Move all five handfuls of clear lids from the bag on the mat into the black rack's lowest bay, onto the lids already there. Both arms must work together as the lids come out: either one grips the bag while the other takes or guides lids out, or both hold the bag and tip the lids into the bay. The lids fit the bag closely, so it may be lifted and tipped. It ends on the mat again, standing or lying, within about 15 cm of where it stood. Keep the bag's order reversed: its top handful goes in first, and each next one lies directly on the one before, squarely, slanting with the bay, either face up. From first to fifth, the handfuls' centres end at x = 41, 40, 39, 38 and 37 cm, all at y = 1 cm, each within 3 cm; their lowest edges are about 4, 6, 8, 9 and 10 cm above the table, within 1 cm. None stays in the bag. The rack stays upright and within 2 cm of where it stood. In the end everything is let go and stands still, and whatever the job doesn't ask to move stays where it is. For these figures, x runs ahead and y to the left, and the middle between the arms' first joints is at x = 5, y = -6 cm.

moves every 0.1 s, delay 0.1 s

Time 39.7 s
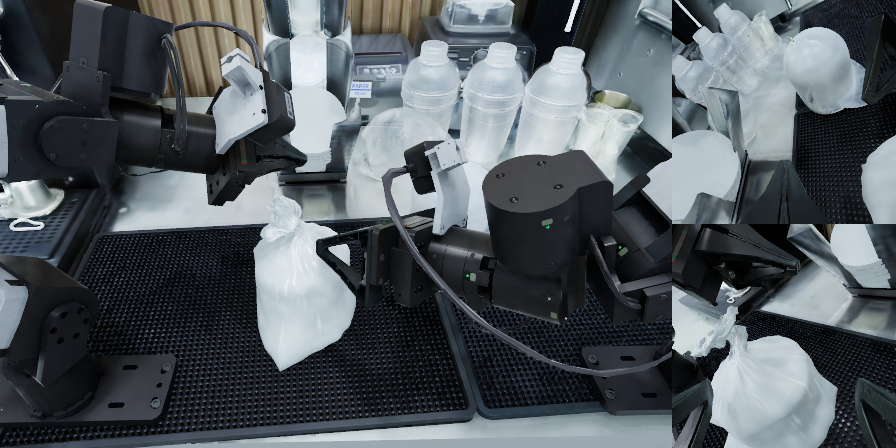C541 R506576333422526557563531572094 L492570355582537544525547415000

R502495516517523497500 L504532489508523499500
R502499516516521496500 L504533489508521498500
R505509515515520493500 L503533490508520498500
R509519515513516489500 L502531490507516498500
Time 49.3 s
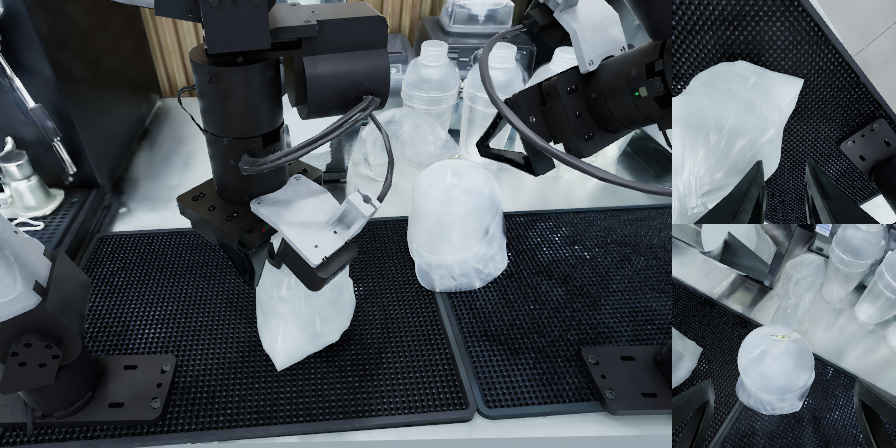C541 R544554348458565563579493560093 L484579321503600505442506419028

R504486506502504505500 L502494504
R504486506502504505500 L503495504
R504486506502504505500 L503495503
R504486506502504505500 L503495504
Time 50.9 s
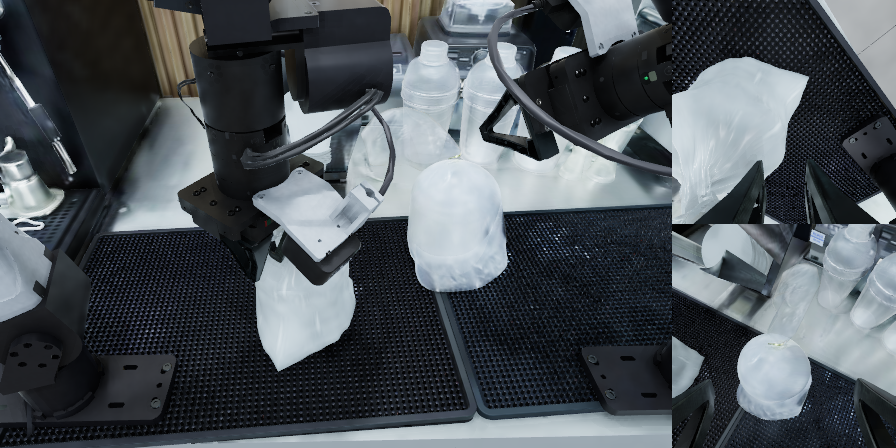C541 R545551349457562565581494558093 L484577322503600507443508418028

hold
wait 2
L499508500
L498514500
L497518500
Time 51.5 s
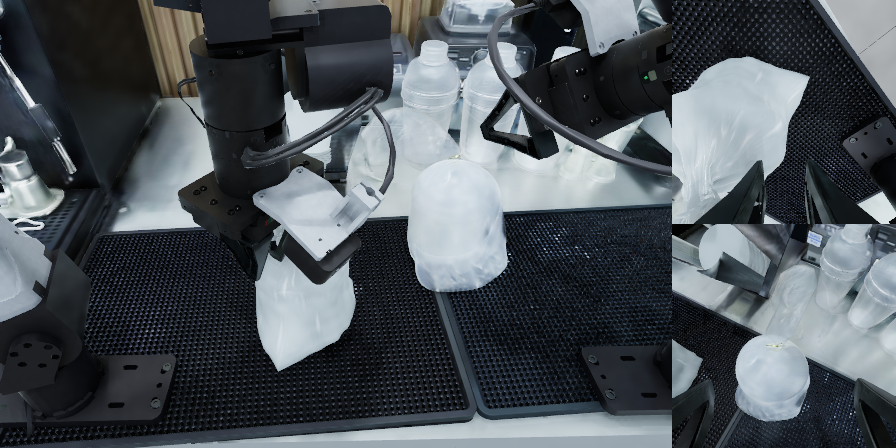C541 R545550350458562566582494557093 L484577322503600507443508418028

L497517500
L500515500
L502513501
L501514501
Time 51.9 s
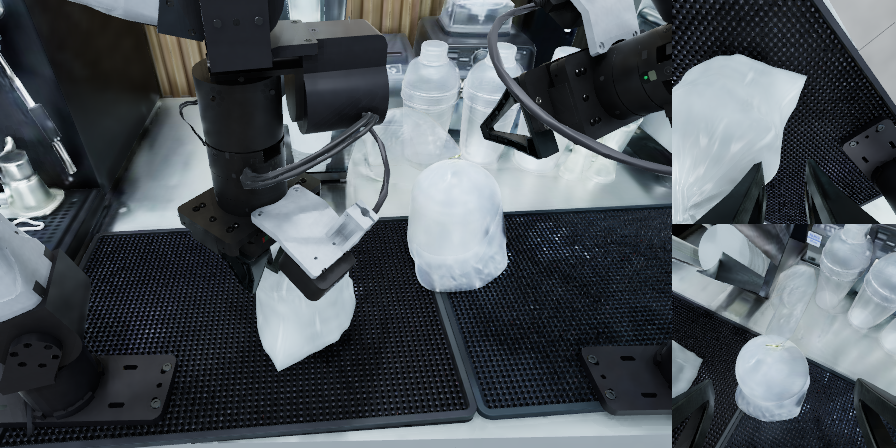C541 R545550350458562566582494557093 L483581322502600507443507418028

L501514501
L500511500
L500511500
L500511500
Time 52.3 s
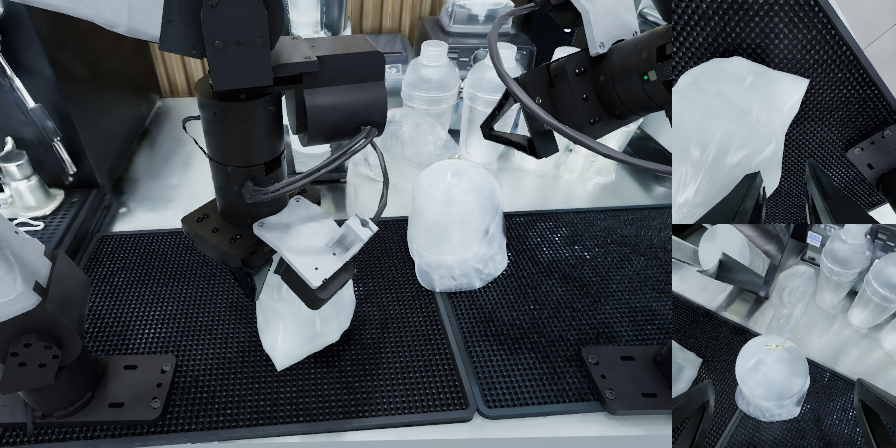C541 R545550350458562566582494557093 L483584322502600507443507418028

L499510500
L499508500
L499507500
L499506500
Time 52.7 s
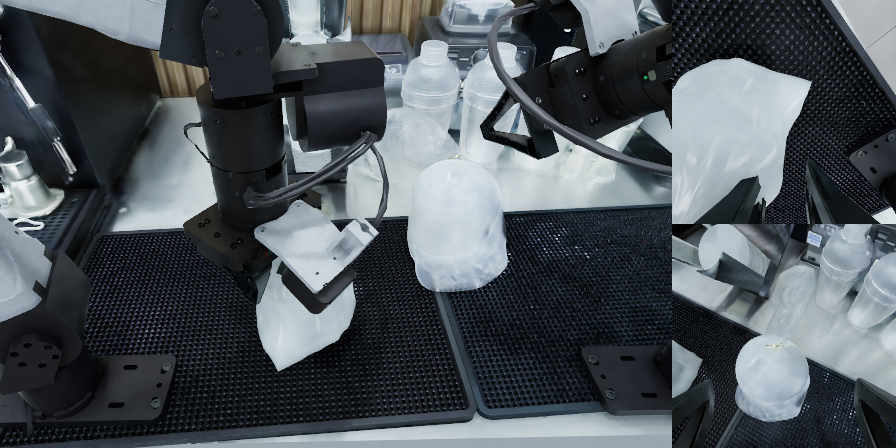C541 R545550350458562566582494557093 L484585322503600507443507418028

L498506500
L498506500
L498506500
L498506500
L498506500
L498505500
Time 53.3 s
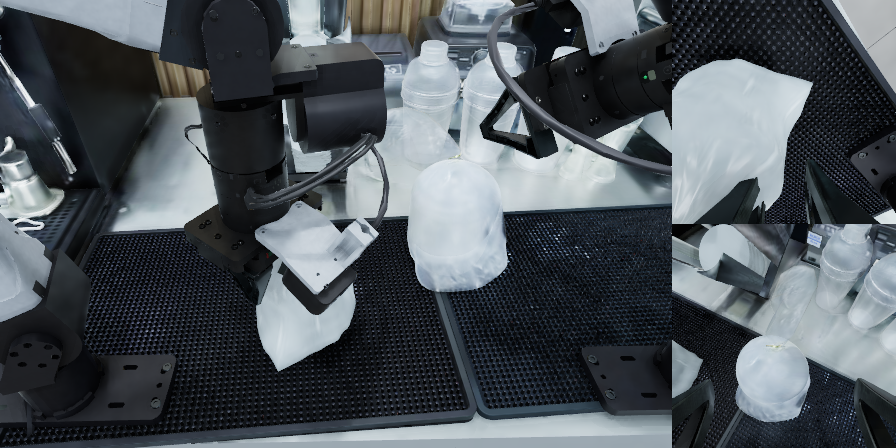C541 R545550350458562566582495557093 L484586322503600507443508418028

L499503500
hold
hold
hold
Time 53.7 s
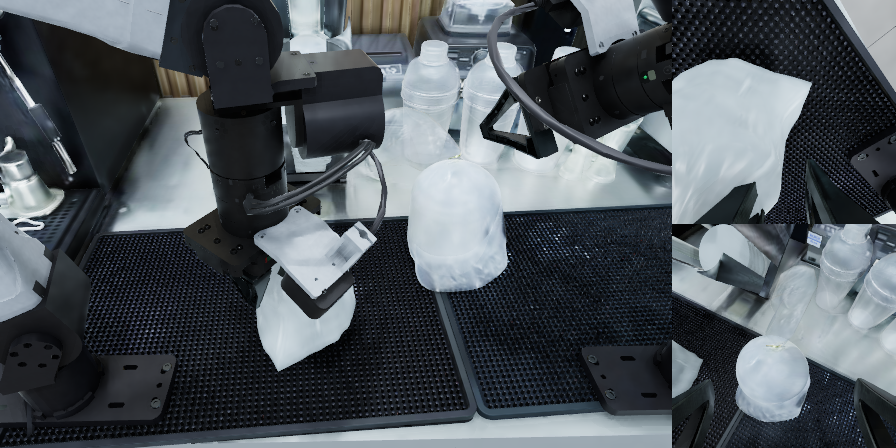C541 R545550350458562566582495557093 L483586322503600507443507418028

L500500500500500500495
L500500500500500500495
L500500500500500500492
L500500500500500500492
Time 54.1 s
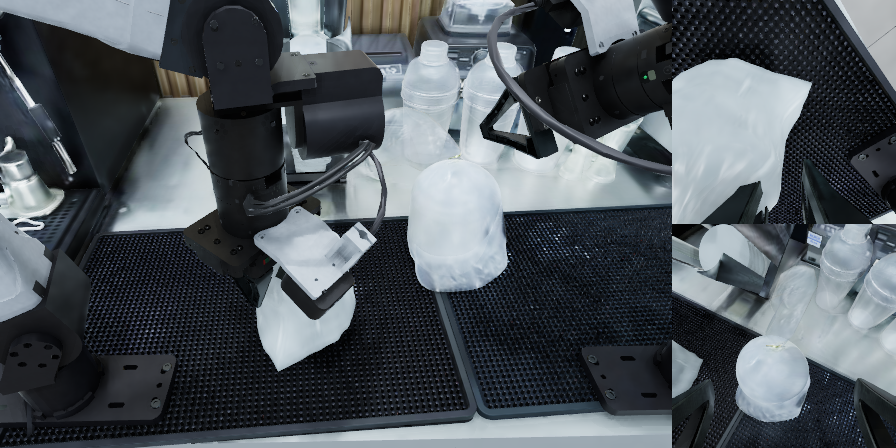C541 R545550350458562566582495557093 L483587322503600507443507418023

L500500500500500500492
L500500500500500500492
L500500500500500500494
L500500500500500500495
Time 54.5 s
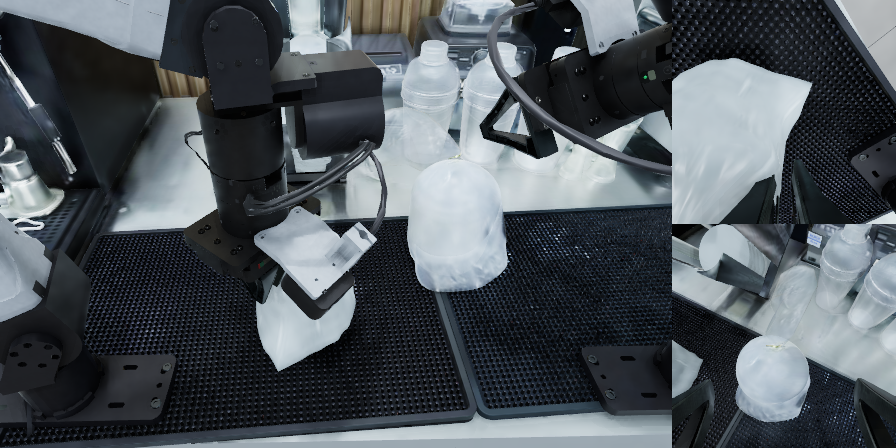C541 R545550350458562566582495557093 L483587322503600507443507418011

L500500500500500500495
L500500500500500500495
hold
hold
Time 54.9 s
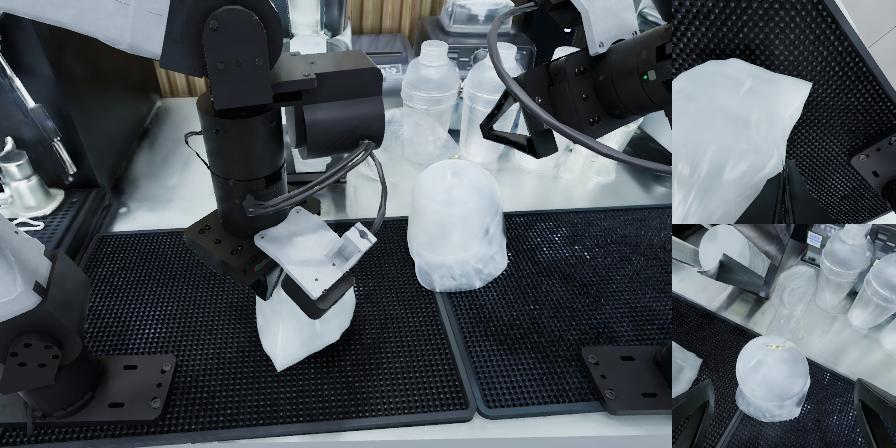C541 R545550350458562566582495557093 L483587322503600507443507418003

hold
hold
L500500500500500500506
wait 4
L500494500
L500488500
L502480503
L505474506
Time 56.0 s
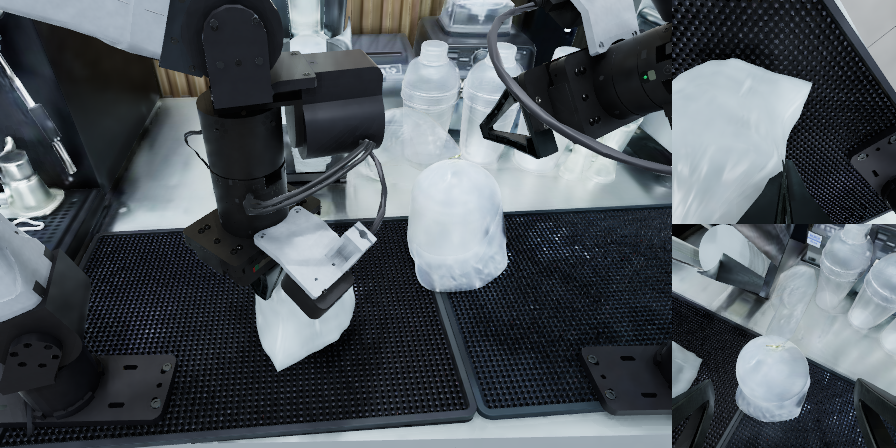C541 R545550350458562566582495557093 L483586322503600507443507418002

L509475511
L509480516
L511489520
L513493522
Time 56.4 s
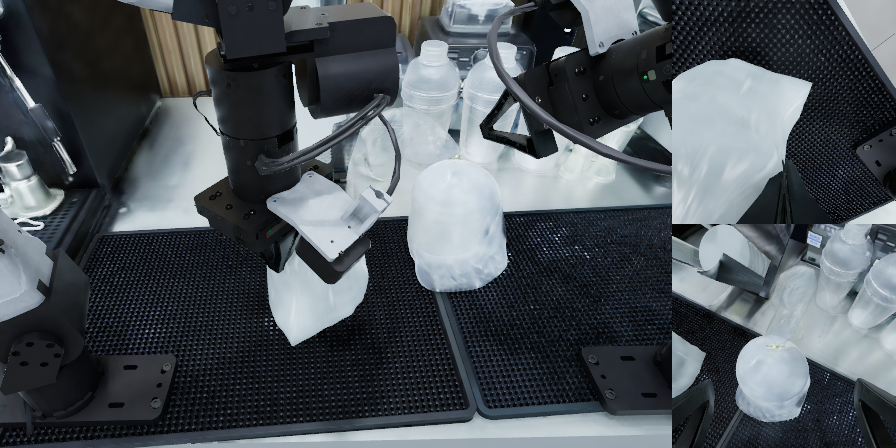C541 R545550350458562566582495557093 L487580326505600508444509417002

L513500521
L513503519
L510503515
L511504512500502498500
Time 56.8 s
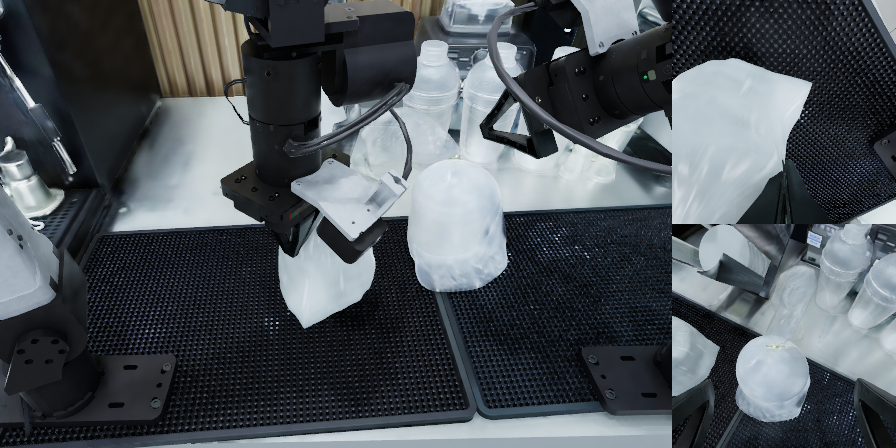C541 R545550350458562566582495557093 L490581331501600506444506417002

L511504510501502497500
L510505509501502497500
L508504507
L505505506
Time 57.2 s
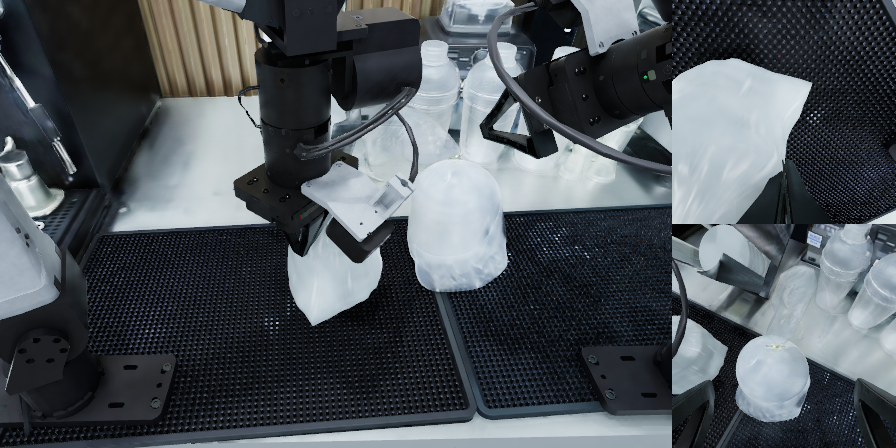C541 R545550350458562566582495557093 L492583334503600507443507418002

L503508504
L501509502
L500509502
L501508502
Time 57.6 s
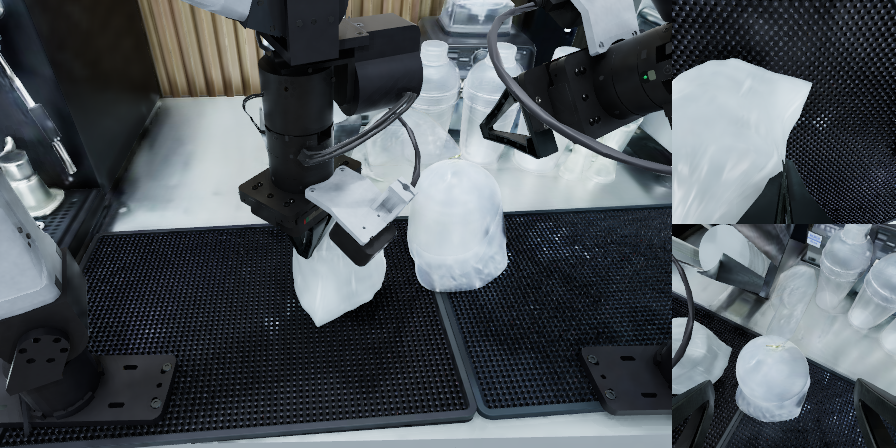C541 R545550350458562566582495557093 L493585334503600507443508418002

L501506502
L501504502
L501502502
L500502502
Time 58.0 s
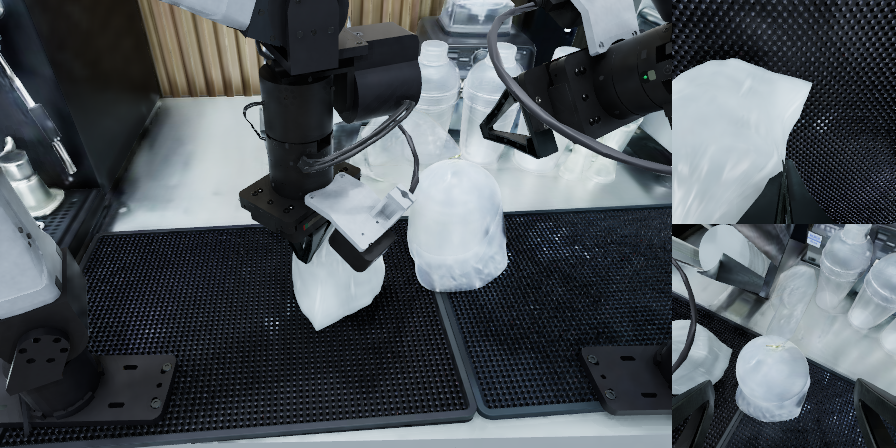C541 R545550350458562566582495557093 L493586334503600507443508418002

L500502501
L500502501
hold
L499501501
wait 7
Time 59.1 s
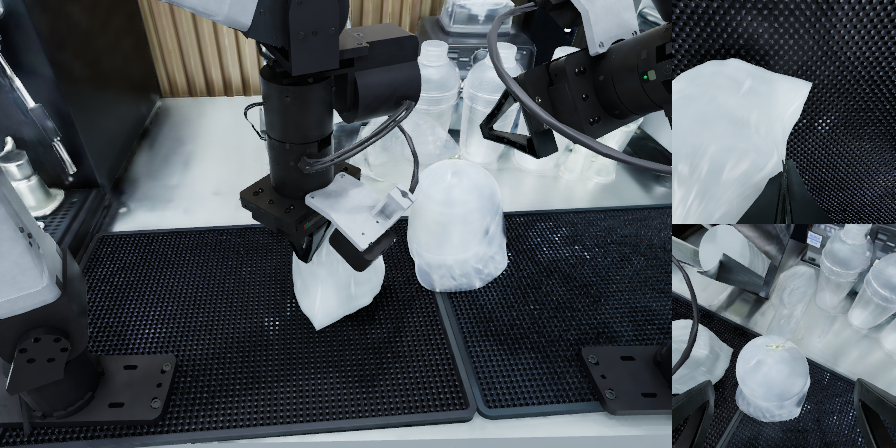C541 R545550350458562566582495557093 L493587335503600507442508419002

hold
L501500500500499500527
L501500500500499500527
L501494500500499500517
L501488500
L500473500
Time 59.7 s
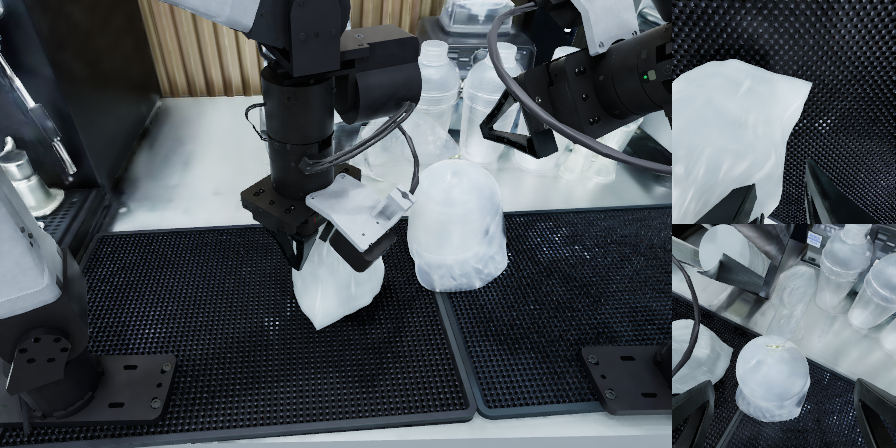C541 R545550350458562566582495557093 L493587335503600507442507419028

L498460500
L487456500502499497500
L474459499504499496500
L459466498506500494500
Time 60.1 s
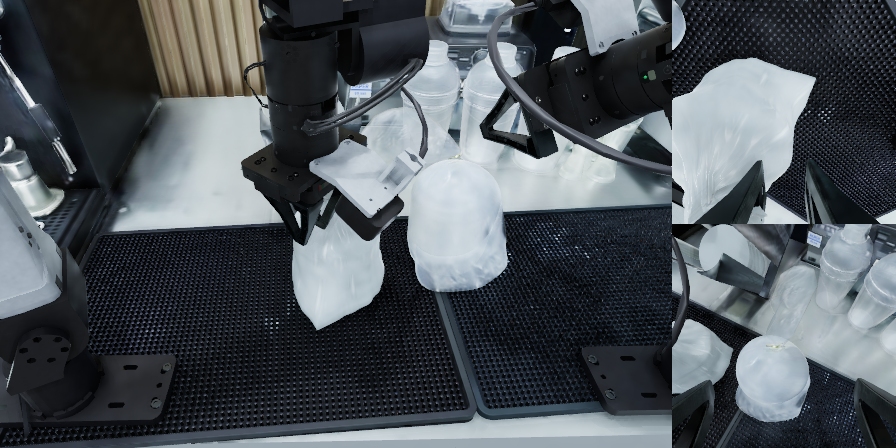C541 R545550350458562566582495557093 L493577336506599508443510418028

L454471498508501493500
L453481498507501494500
L460487499506502496500
L468491499505502497500
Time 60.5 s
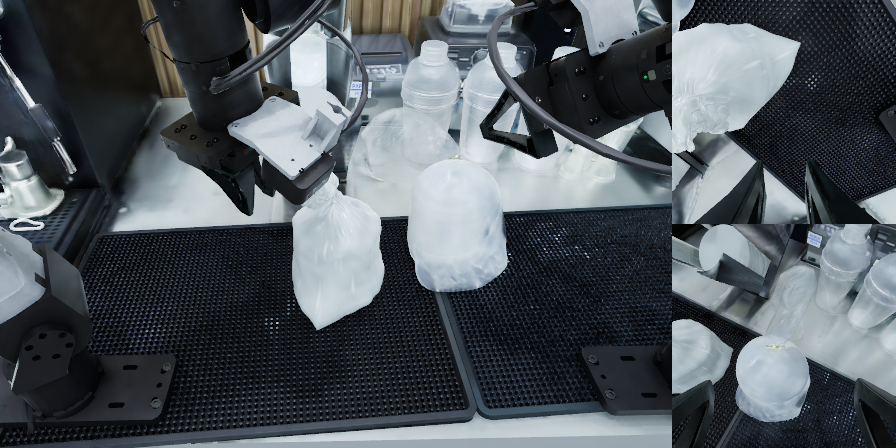C541 R545550350458562566582495557093 L480568336515598516446522418028

L480494499504502499500
L483496499503502499500
L484497499502502499500
L483498499502501499500
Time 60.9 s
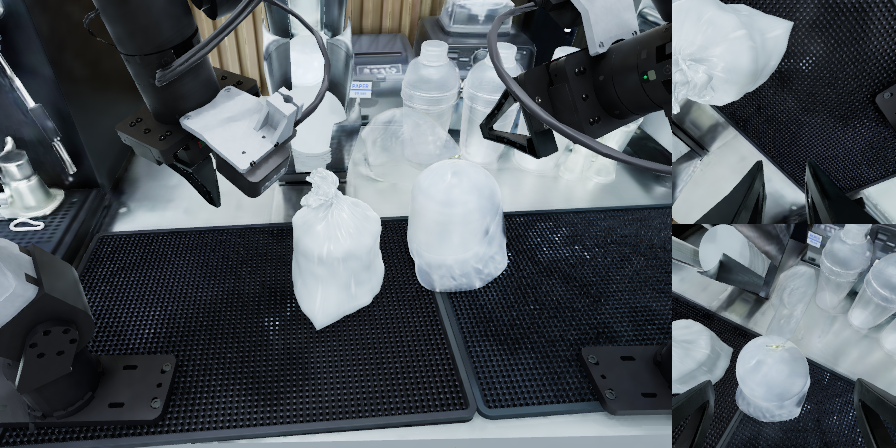C541 R545550350458562566582495557093 L474567336518597519446526420028

L485497497502502498500
L488497497502502498500
L489498497
L489498496
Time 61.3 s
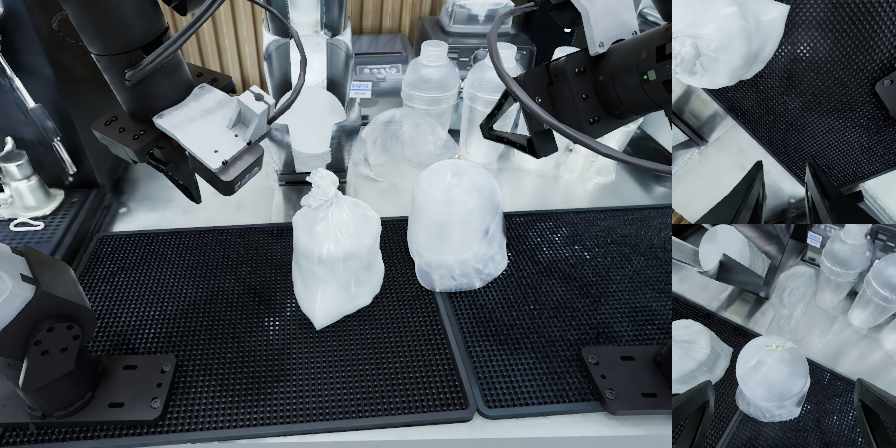C541 R545550350458562566582495557093 L469566337519596522447529421028

L489498496501501498500
L492498495
L496499495
L499499495
